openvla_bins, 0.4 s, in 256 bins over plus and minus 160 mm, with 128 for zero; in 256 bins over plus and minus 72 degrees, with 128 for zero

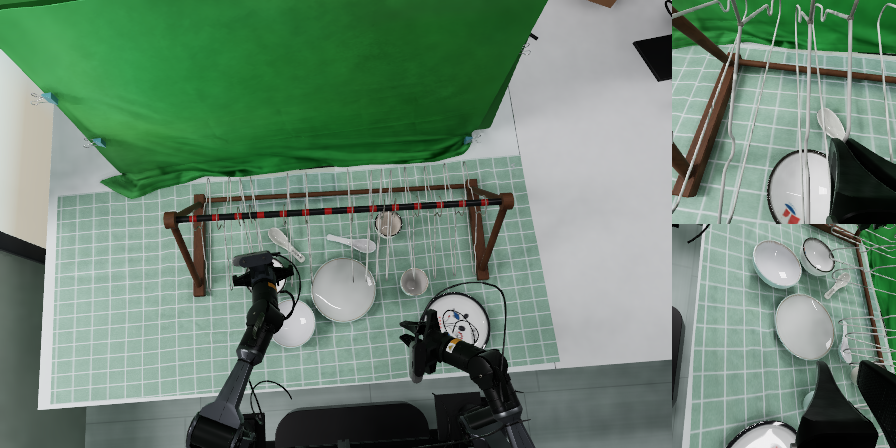R 161 245 1257, -63 -17 76, -2 -97 -24, 26. L -183 85 1371, -15 -51 85, 98 -18 6, 2. Camera 1524, 0 -24 -97

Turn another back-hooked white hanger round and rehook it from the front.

128 128 128 128 127 127 68 127 128 129 128 128 128 0
